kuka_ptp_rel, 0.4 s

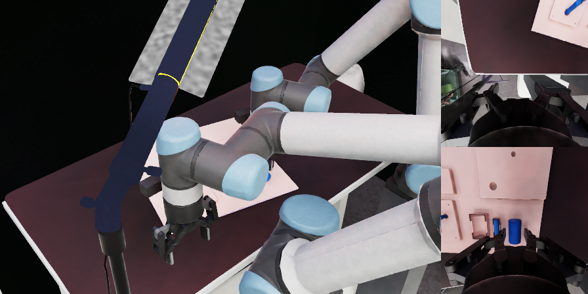R joints -154 -78 131 -143 -90 40, 321 54 41, 0 0 -100, -24 -97 0, 44. L joints -161 -129 146 -106 -91 19, 149 442 151, -1 -1 -100, 0 -100 1, 85. Camera -401 825 925, 60 -52 -61, -66 -76 -1

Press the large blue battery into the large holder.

R: PTP_REL {A1 -0.04, A2 0.05, A3 0.05, A4 -0.01, A5 0.00, A6 -0.01}
R: GRIP(40.0)
